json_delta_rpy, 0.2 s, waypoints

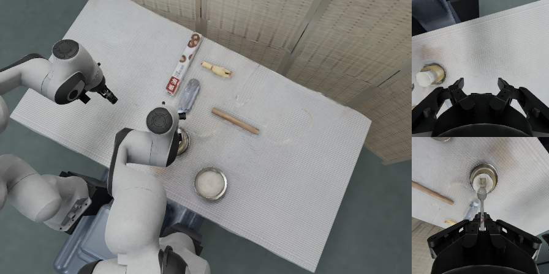R 431 -3 215, 27 19 -94, -55 84 1, 8. L 400 256 212, 0 0 -100, 22 98 0, 85. Camera 199 -273 1271, 21 11 -97, 46 -89 0

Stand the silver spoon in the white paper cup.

{"right": {"position": {"x": -8.2, "y": 1.1, "z": -8.4}, "rotation": {"roll": 1.1, "pitch": -2.4, "yaw": -2.5}, "grip": 0.00}, "left": {"position": {"x": 0.0, "y": 0.1, "z": -0.2}, "rotation": {"roll": -0.2, "pitch": 0.0, "yaw": -0.3}}}
